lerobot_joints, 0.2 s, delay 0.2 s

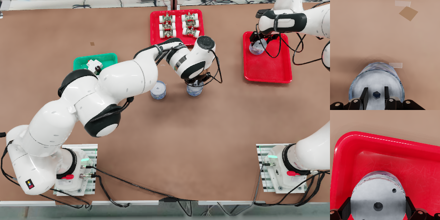R joints 2 34 0 -104 -1 138 0, 649 -496 57, 0 0 -100, 6 -100 0, 81. L joints -60 50 4 -73 -4 122 -62, 401 -108 74, 1 0 -100, 11 -99 0, 29. Camera -62 34 1051, 31 2 -95, -2 -100 -3
{"right_j1.pos": 2.2, "right_j2.pos": 33.8, "right_j3.pos": 0.1, "right_j4.pos": -104.0, "right_j5.pos": -1.0, "right_j6.pos": 137.6, "right_j7.pos": -0.3, "right_grip.pos": 91, "left_j1.pos": -59.9, "left_j2.pos": 50.0, "left_j3.pos": 3.8, "left_j4.pos": -73.0, "left_j5.pos": -4.5, "left_j6.pos": 122.4, "left_j7.pos": -61.8, "left_grip.pos": 32}

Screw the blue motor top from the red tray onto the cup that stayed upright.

{"right_j1.pos": 2.2, "right_j2.pos": 31.0, "right_j3.pos": 0.1, "right_j4.pos": -104.2, "right_j5.pos": -0.8, "right_j6.pos": 134.8, "right_j7.pos": -0.4, "right_grip.pos": 45, "left_j1.pos": -59.9, "left_j2.pos": 50.2, "left_j3.pos": 3.8, "left_j4.pos": -73.3, "left_j5.pos": -4.6, "left_j6.pos": 122.7, "left_j7.pos": -61.9, "left_grip.pos": 20}
